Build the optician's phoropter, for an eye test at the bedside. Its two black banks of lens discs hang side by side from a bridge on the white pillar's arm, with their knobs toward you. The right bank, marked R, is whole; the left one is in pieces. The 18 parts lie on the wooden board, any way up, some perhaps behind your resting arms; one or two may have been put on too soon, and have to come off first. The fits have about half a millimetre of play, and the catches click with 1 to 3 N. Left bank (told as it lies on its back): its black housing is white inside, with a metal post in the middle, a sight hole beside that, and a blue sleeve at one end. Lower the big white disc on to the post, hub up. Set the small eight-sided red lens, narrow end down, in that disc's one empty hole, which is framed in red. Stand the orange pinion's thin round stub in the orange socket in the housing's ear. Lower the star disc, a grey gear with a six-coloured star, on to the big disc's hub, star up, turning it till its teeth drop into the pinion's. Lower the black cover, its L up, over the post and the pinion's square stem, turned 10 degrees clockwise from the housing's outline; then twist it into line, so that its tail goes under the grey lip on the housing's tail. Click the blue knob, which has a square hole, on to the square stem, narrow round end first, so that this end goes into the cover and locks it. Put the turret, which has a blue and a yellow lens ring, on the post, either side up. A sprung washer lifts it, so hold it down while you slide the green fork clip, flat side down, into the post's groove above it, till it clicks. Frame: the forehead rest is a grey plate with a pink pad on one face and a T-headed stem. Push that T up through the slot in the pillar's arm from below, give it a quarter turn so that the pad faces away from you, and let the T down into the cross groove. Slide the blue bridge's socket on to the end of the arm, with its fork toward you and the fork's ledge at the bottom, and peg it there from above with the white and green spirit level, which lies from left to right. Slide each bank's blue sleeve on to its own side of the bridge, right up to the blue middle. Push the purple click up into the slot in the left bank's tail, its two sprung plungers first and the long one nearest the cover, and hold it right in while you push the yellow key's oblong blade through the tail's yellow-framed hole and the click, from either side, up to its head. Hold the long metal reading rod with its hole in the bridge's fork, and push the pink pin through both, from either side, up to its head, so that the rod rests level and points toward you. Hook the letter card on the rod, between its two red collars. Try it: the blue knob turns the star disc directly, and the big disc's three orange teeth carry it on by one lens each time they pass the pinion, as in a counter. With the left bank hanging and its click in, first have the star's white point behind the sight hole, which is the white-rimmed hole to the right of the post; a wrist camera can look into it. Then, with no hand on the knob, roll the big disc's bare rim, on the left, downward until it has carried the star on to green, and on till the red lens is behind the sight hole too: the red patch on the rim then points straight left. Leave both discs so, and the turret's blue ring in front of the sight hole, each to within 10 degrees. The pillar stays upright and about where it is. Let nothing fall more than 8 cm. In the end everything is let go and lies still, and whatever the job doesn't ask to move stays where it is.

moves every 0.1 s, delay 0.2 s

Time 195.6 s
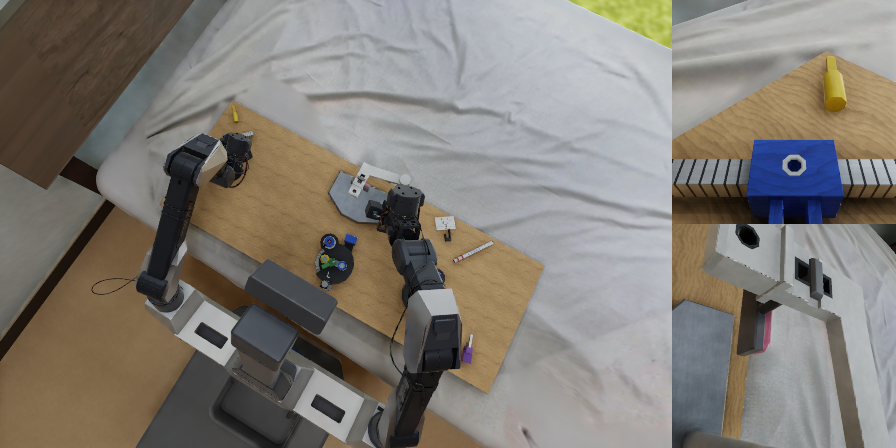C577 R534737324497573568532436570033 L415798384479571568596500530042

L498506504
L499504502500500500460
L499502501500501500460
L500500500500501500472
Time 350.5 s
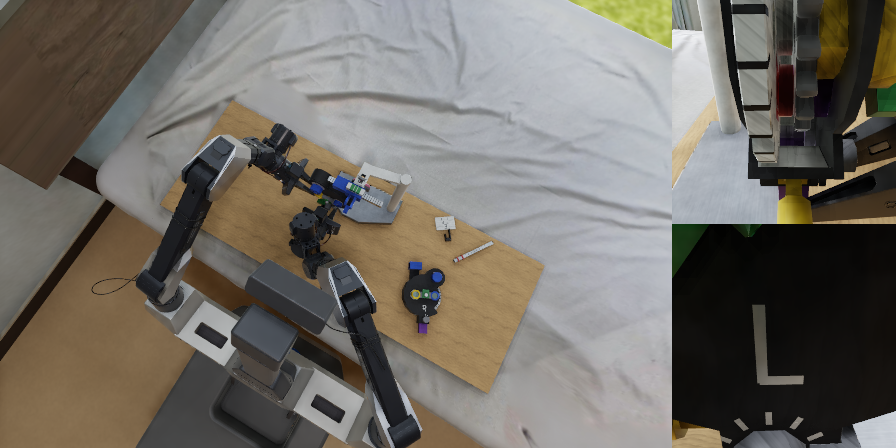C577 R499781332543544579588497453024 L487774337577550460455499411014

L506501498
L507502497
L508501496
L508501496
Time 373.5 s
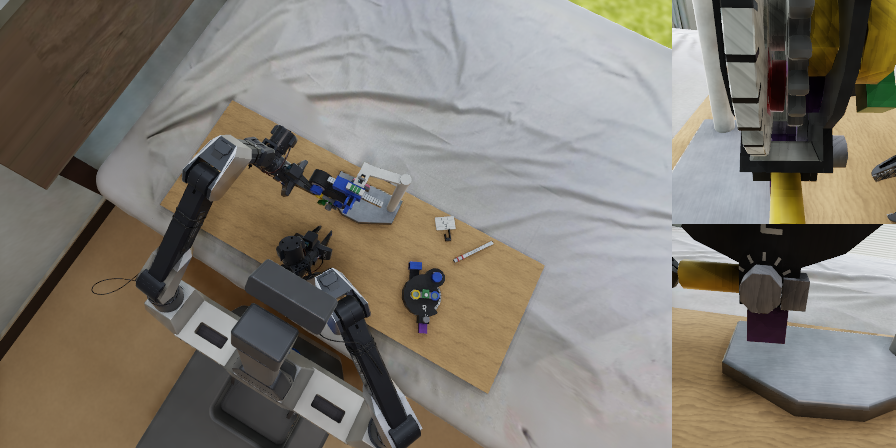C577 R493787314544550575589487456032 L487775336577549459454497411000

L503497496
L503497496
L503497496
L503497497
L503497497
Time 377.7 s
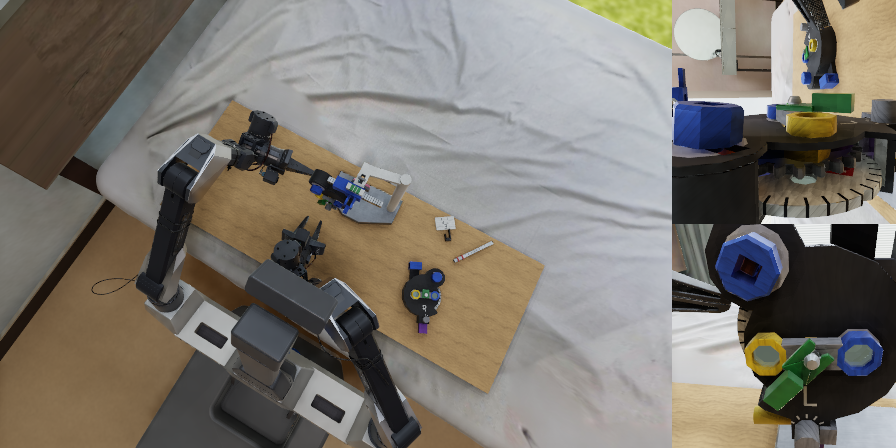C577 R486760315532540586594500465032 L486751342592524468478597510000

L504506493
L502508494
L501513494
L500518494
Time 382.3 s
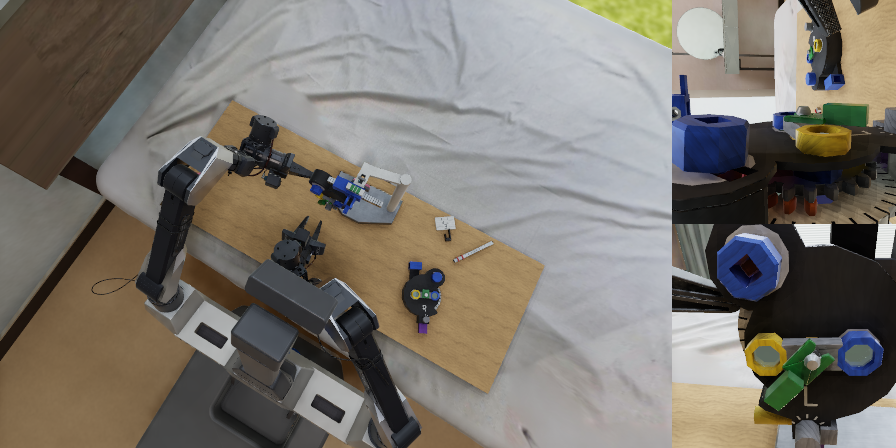C577 R486760315532540586594500465032 L487751340592523469480597510000

L503527495
L507525492499502500500
L509523490
L510518490
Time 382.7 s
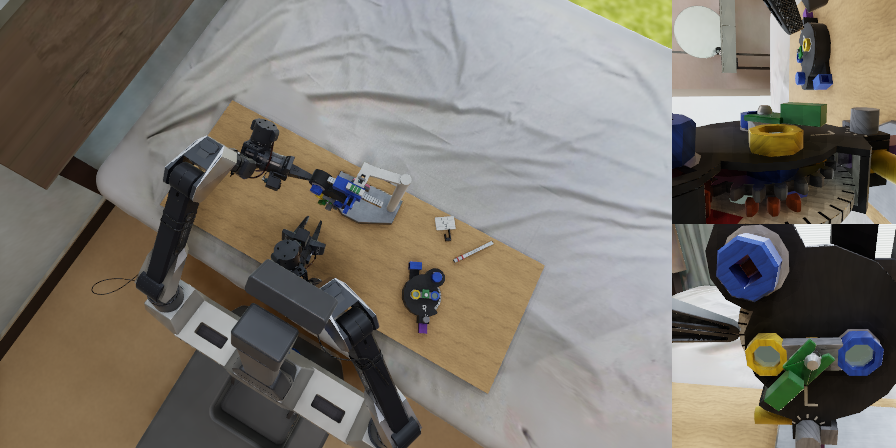C577 R486760315532540586594500465032 L487758341592523469479597510000

L509513491
L503508496
L497505501
L491498509500500500500
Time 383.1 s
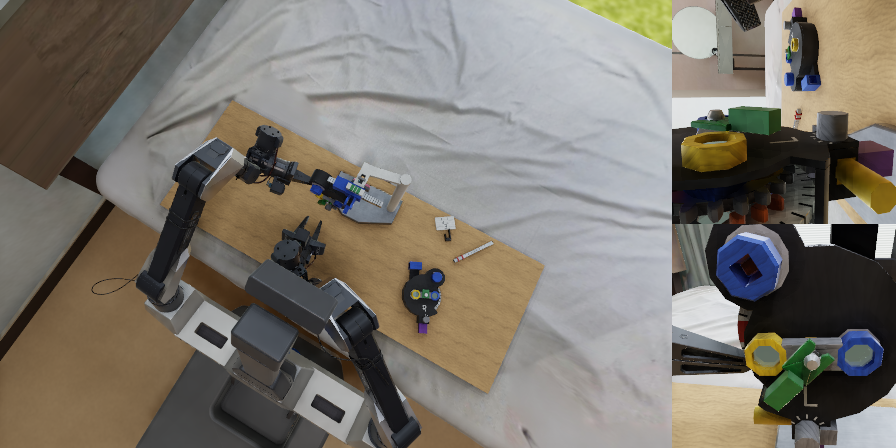C577 R486760315532540586594500465032 L488764339592523469479597510000

L487492515
L484483521
L484474524502498500500
L487473522
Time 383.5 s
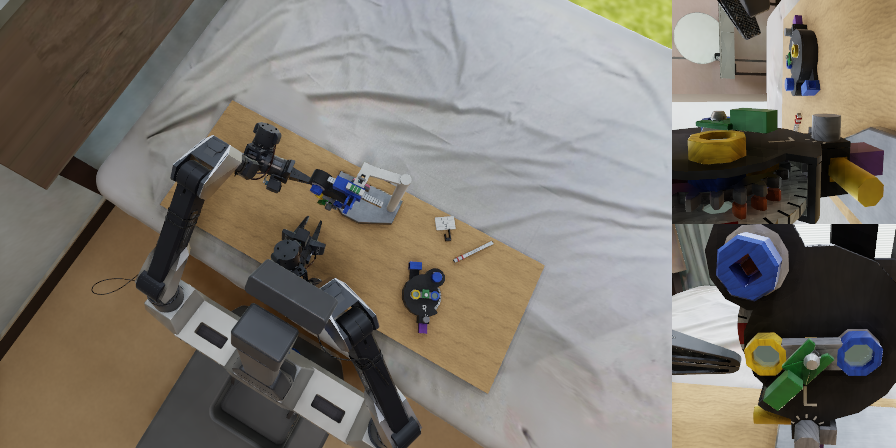C577 R486760315532540586594500465032 L485763341591523467479597509000

L489476518
L494487510
L498495505
hold
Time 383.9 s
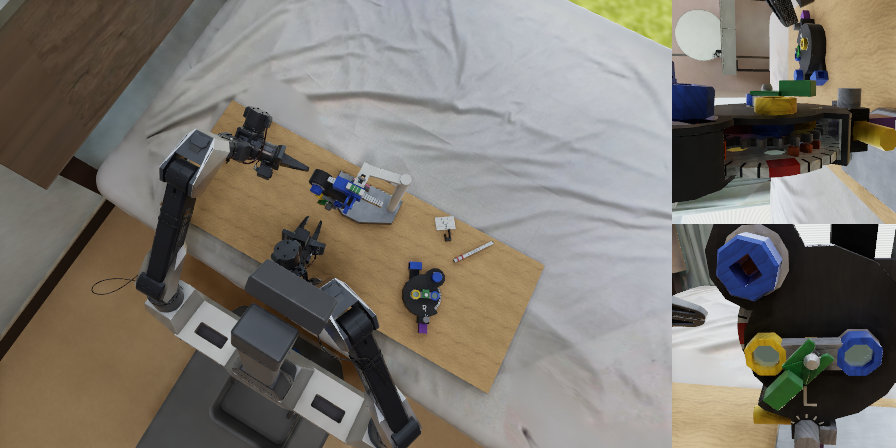C577 R486760315532540586594500465032 L481755348592524468479597510000

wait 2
R505498491498499499500 L500504487496499503540
R510495483497499498500 L499508473492498506540
R522493473494498497500 L498510455489497509531
R531492468492498497500 L498509444487497510511
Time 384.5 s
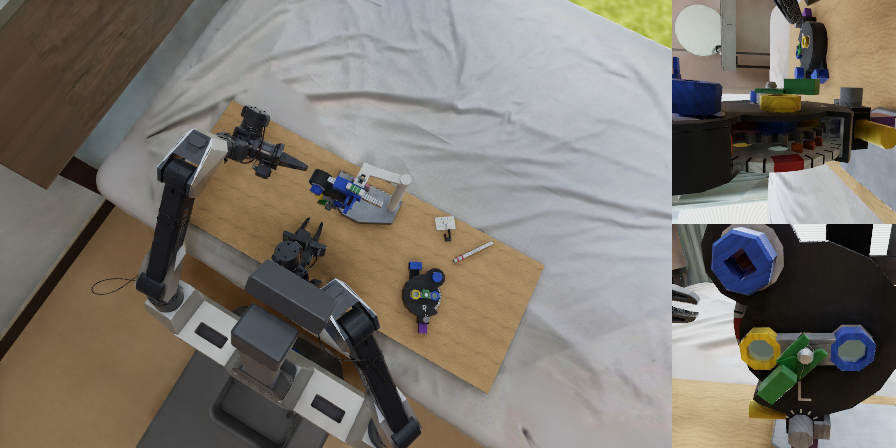C577 R487761313532541585594498465032 L480755347592525469476597506020

R541492464489498497500 L502510438485496512500
R546492464488498497500 L505511438484495513500
R550492463487498498500 L516515440481493514500
R550493462487498499500 L524519443479490515500
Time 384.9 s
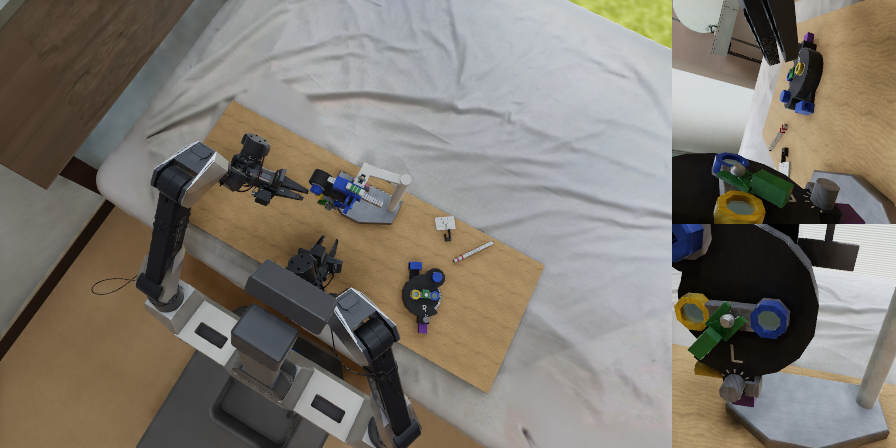C577 R497761301532549581594490469032 L479760330590533471462592487040

R550492462488500501500 L534523444477488515500
R550493462488500502500 L538526444475487515500
R550493462488501503500 L540528444475485513500
R551493462489502504500 L540529444475484511500
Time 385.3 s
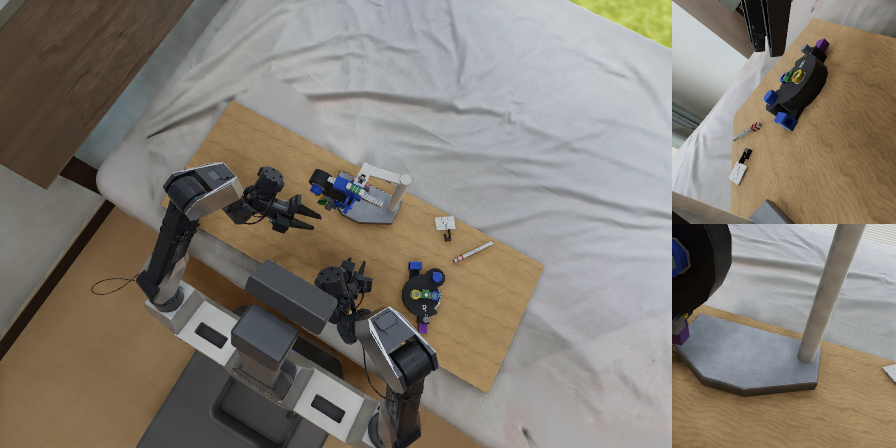C577 R515760286530564571595482475032 L487766312587543477451573453040

R550493463490502506500 L541529447475484509500
R551494462490503507500 L542530451476483508500
R552493462492505507500 L548526464478484505500
R553493462493506508500 L552525472480486503500
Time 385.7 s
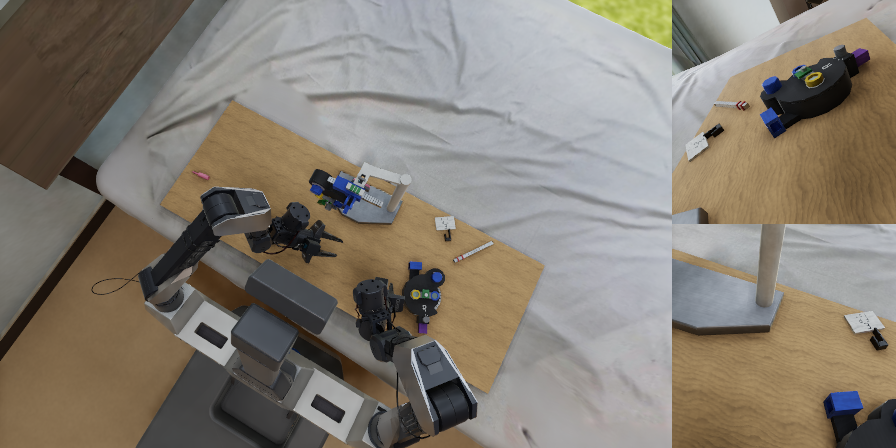C577 R535760269523579556597485481032 L505777294585550486464537415040

R551494464494506508500 L555522487483487502500
R551493465495508508500 L555522494485488502500
R543495471496508506500 L546518498488490502500
R538496476497508505500 L537516497491493501500
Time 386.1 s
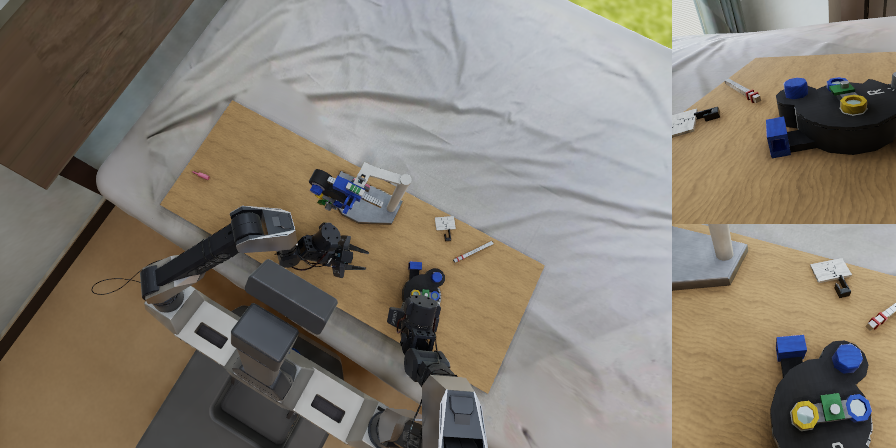C577 R552760255513588546598496480032 L526783288586549491485510402040

R522497488499505502500 L519512496495496501500
R512498495500504499500 L506508496
R502499500 L499506496
R501499500 L500503498
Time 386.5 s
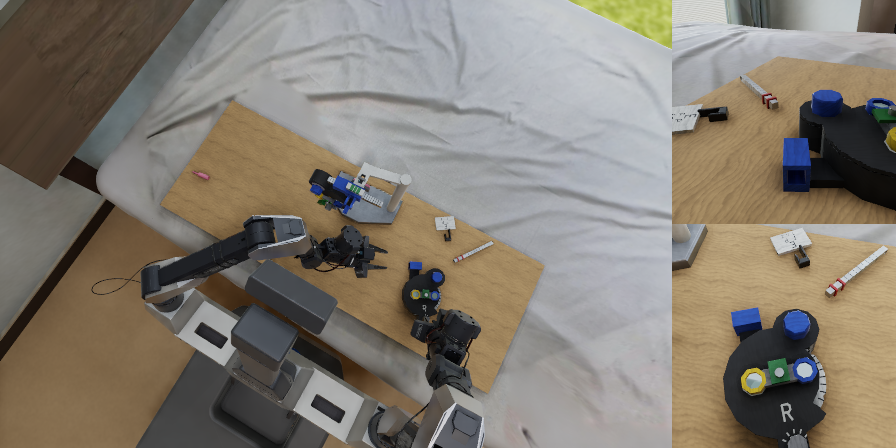C577 R563759247510591541596501474032 L538787288587549494494500400040

L500502498
L500502498
L500502498
hold
hold
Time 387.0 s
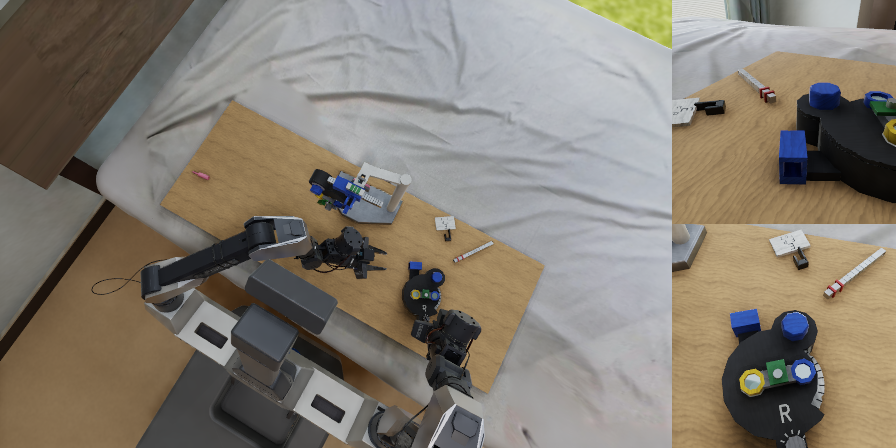C577 R563759247511590541596501474032 L538788288587550494494499400040

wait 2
L510502499
L520505498
L530509496
L532514495
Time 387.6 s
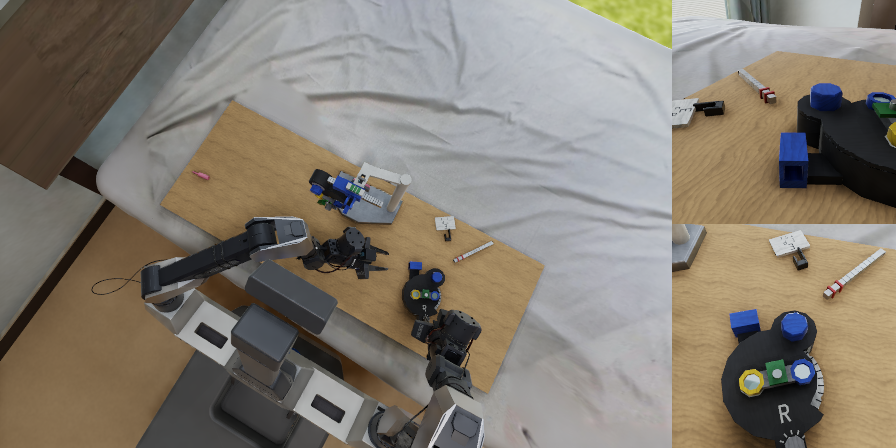C577 R563758247511590541596501474032 L541788288587550495494499400040

L523513495
L518515495
L518514496
L518511497501501500500
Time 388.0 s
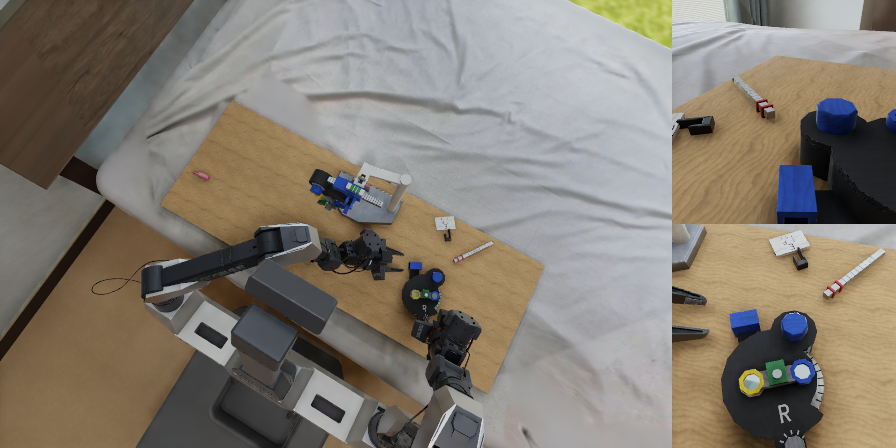C577 R563758247511590541596500474032 L552791287587549495494499400040

L508510497
L506510498
L507509498
L508507499
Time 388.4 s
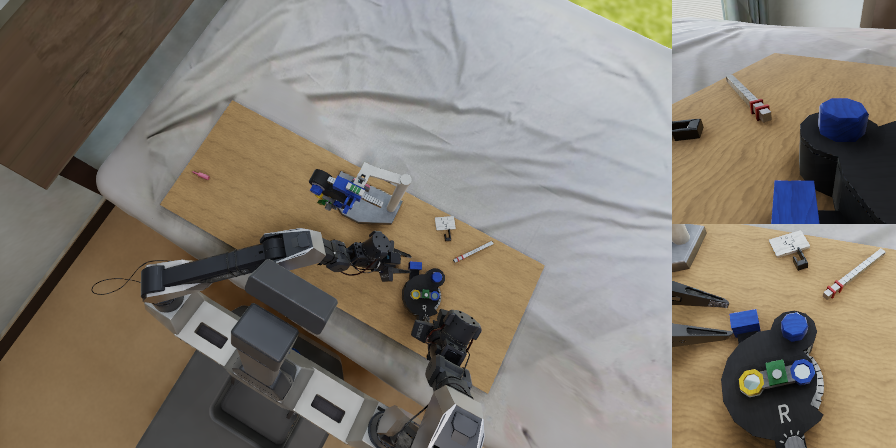C577 R563758247511590542596500474032 L557793286587549494494500400040

L506508498
L504507498
L504507498
L505506498
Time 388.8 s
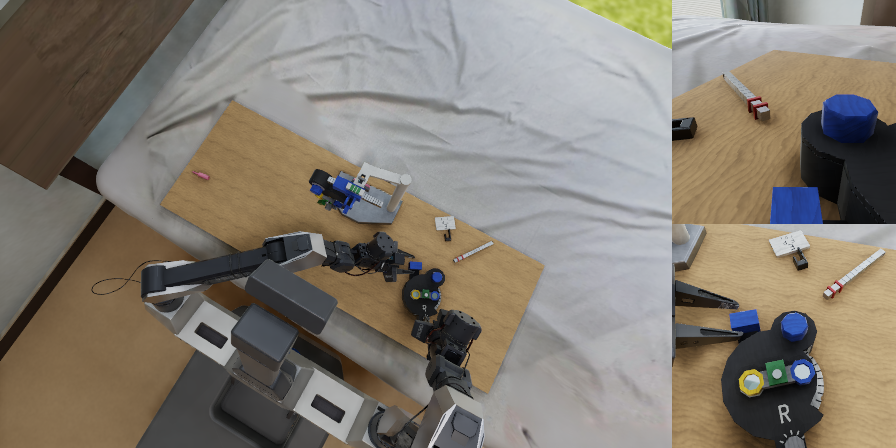C577 R563758247511590542596500474032 L560795286587549494494500400040

L506506499
L503506499
L500506498500500501460
L499504499500500501460
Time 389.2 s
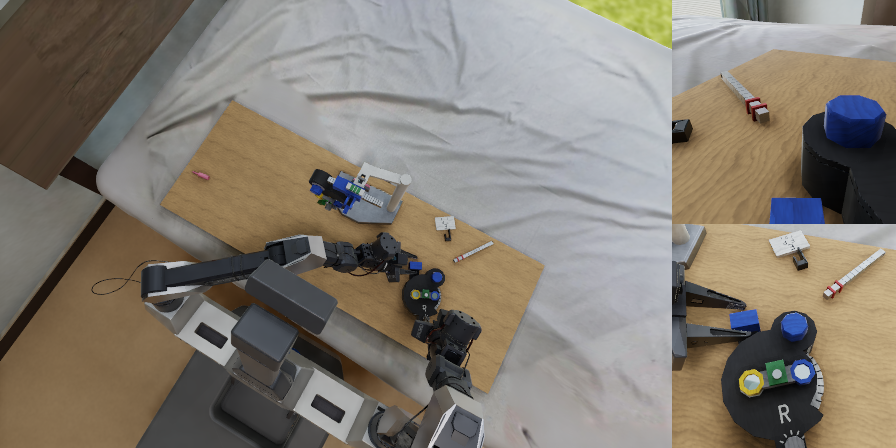C577 R563758247511590542596500474032 L562796286587549494494500400040

L500501500500500500474
L500500499500500500478
L500500499500500500478
L500501499500500500478
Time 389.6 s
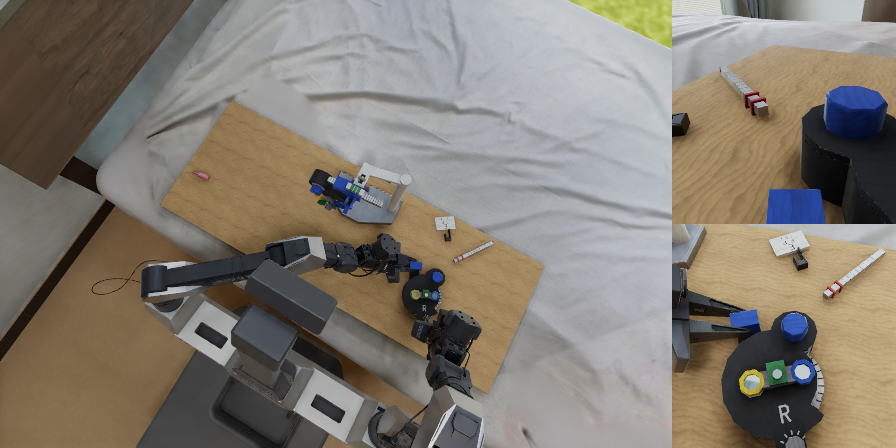C577 R563758247511590542596500474032 L562797286587550494494500400022

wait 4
R496500504500506509516 L500494500
R493501508500513517516 L500487500
R491500512499520525509 L501477501
R488501513498525532500 L502469502
R488500516496528535500 L505464507501499491490
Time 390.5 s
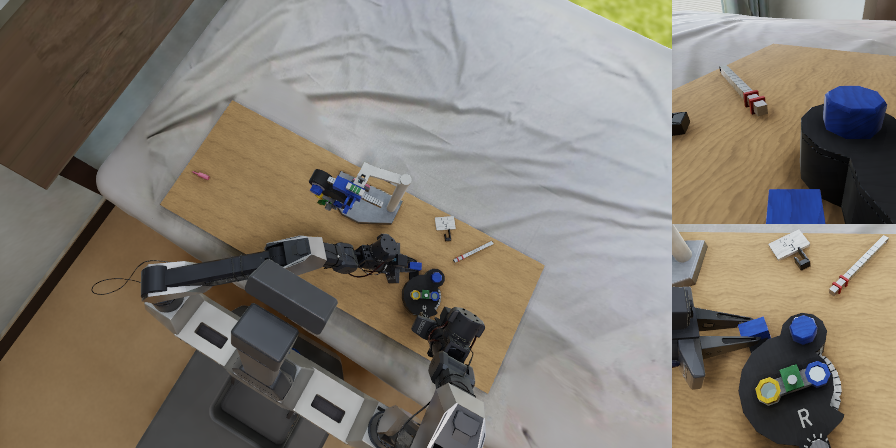C577 R561757249502590543591517462047 L562797285586551495494500400022

R488500516493529536500 L508461512502498484490
R487501516490528536500 L506469515502498479490
R487501516489527537500 L503479516503497477490
R486502516486527537500 L493485520503495481490
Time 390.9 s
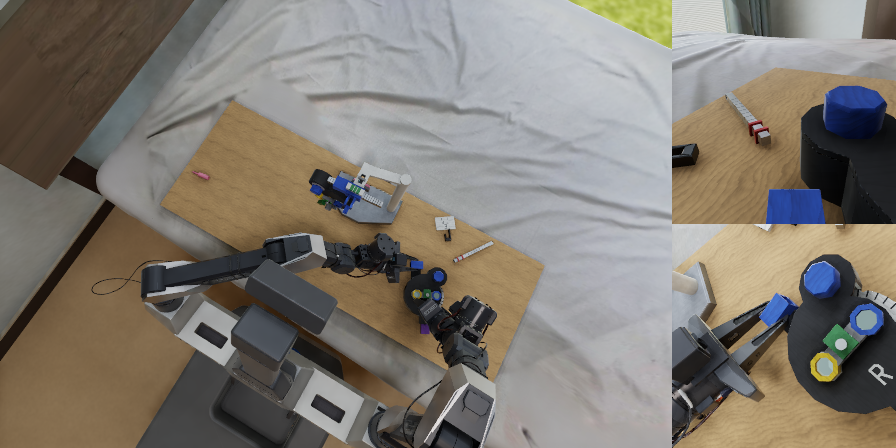C577 R556756255477587544557549434048 L562791286589545496495502400022

R486503516483526537500 L484490519502495488490
R484502516481524537500 L472487517500494497490
R483501516479522538500 L466477518499493501490
R483501516478521537500 L463468521499493503490
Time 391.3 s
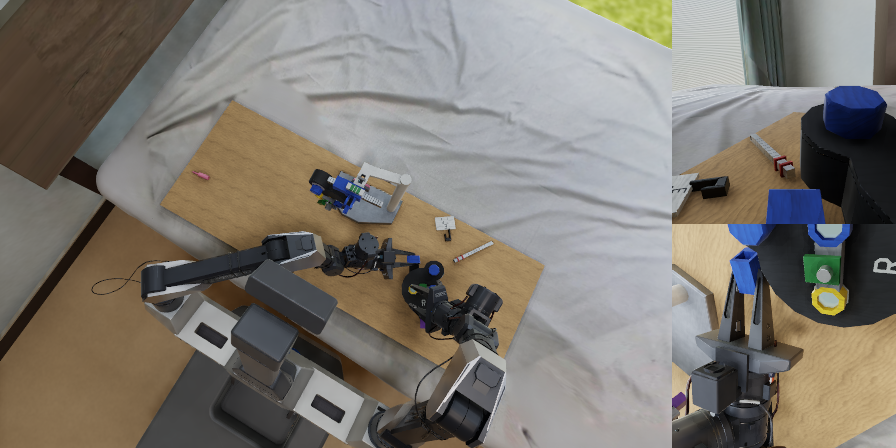C577 R549754263448573545490547412048 L558788290597525502501506400022

R484502516476520537500 L463463521498492503490
R484502515476517536500 L462465521498492504490
R485502514476515534500 L461468520498492504490
R487502511480511528500 L461470520498492504490
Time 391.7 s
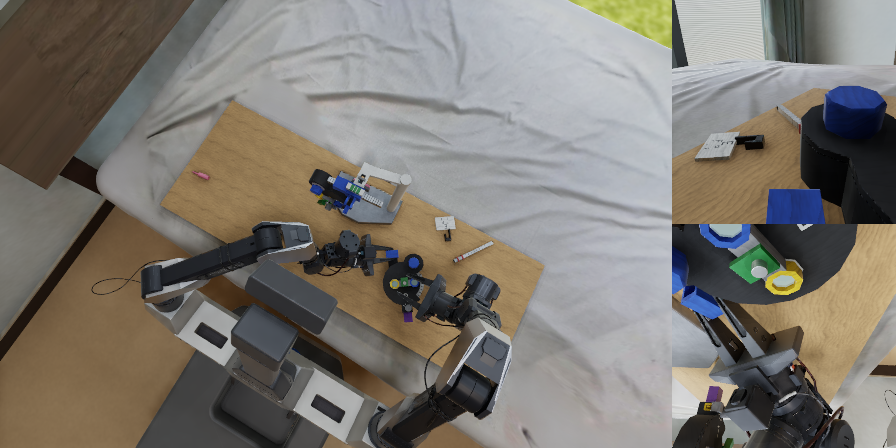C577 R543752270428553546447502415048 L541786294593536510509504400022

R489502509485507522500 L461471519498492504490
R493503505491503511500 L461472518498492504490
R496504502497500503500 L460473519498491504490
R498501501 L460474518498491504490
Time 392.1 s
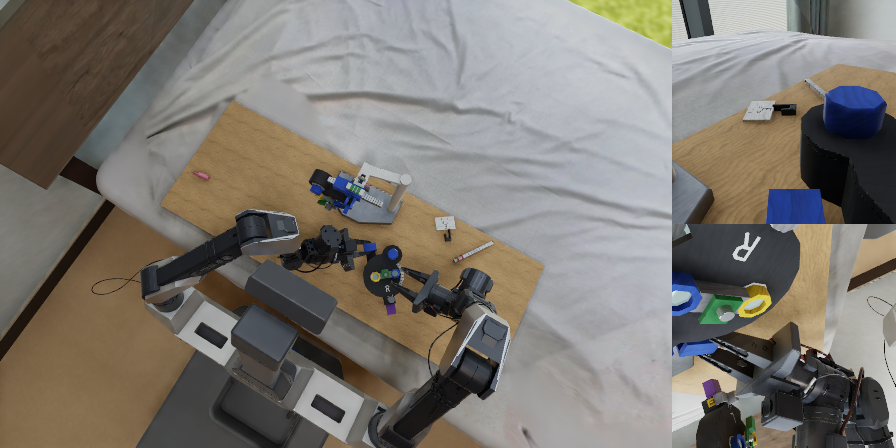C577 R539752274419536546442461429048 L524782298587547517518502402022

L460474518498492504490
R498501500 L460475518497492504490
R498502500 L459476518497491504490
L459477518497491504490
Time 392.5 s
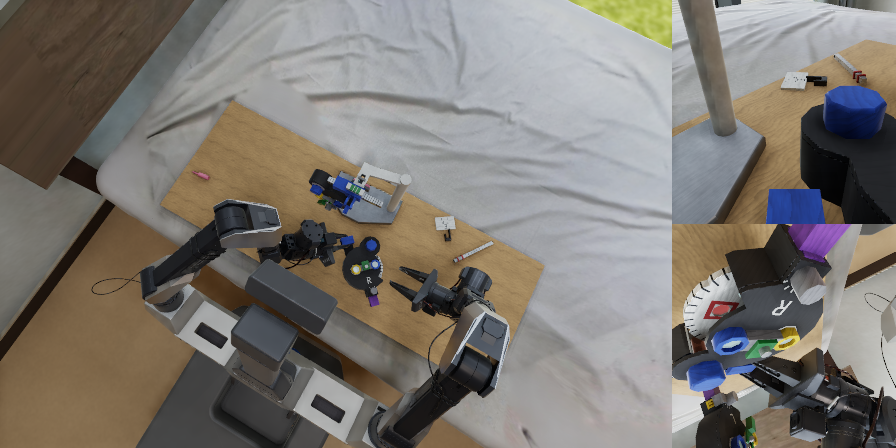C577 R538752274419536546442460429048 L507777302578558523528500404022

L459477517497491504490
L459477518498491504490
L459477518498491504490
L459478517497490504490
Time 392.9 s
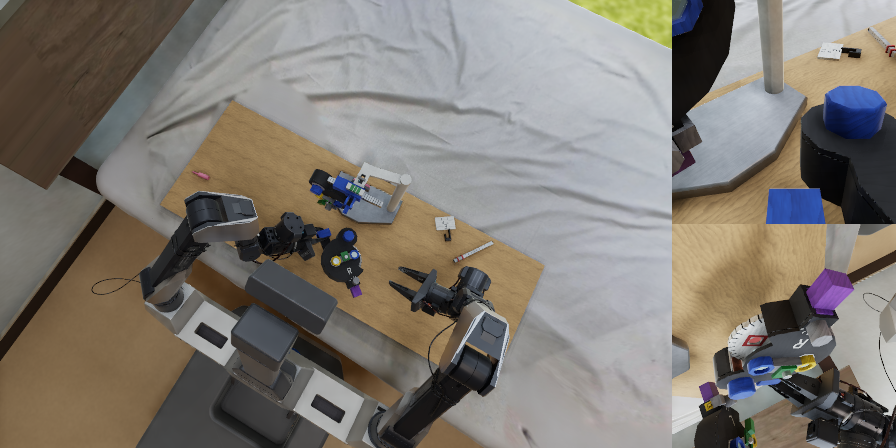C577 R538752274418536546442459429048 L490774307569567527538499407022

L459479517497490503490
L459479517497491503490
L458480517497491503490
L475482513499493500490
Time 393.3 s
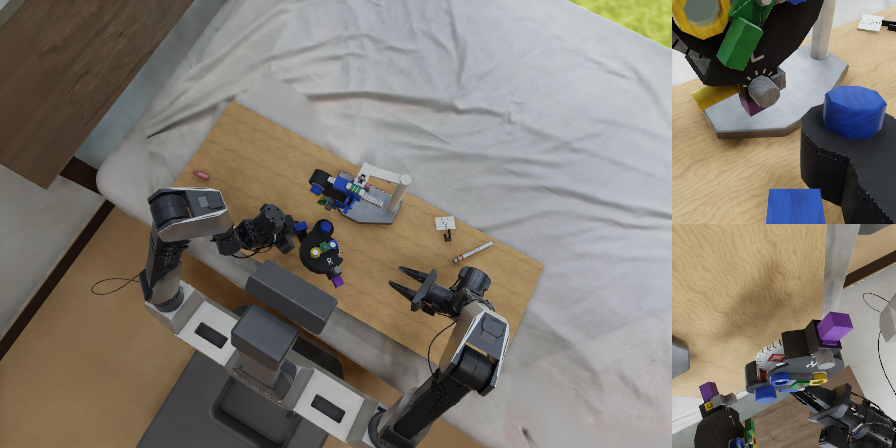C577 R538752274418535546443459429048 L475770310559575530547499412022

L493486509501496497490
L502491505501498497490
L502494503
L502494503
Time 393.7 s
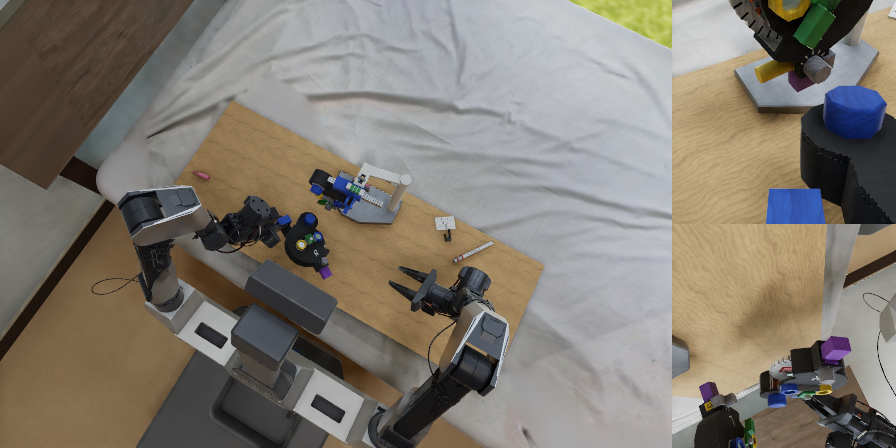C577 R538752274418535546443459429048 L464767314552579532554499416022

L503493504
L502495503
L502497502
hold
